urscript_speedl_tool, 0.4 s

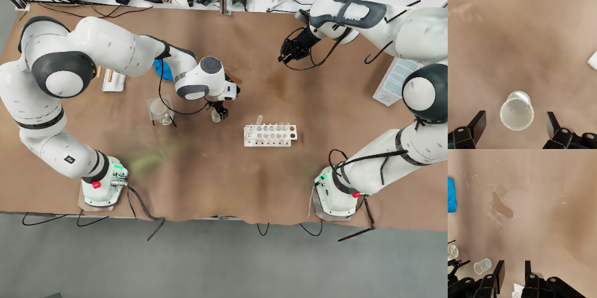R 271 851 692, -49 87 -6, 87 49 3, 30. L -17 1000 519, 4 100 4, 64 0 -77, 75. Camera 1080, 2 95 32, 100 -2 0

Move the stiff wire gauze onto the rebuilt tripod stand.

speedl(in_tool([0.007, -0.116, 0.092, 0.34, -0.18, -0.18]), a=5) # right
rq_move(169) # right
speedl(in_tool([-0.006, -0.010, -0.146, 0.00, 0.00, 0.00]), a=5) # left
rq_move(37) # left
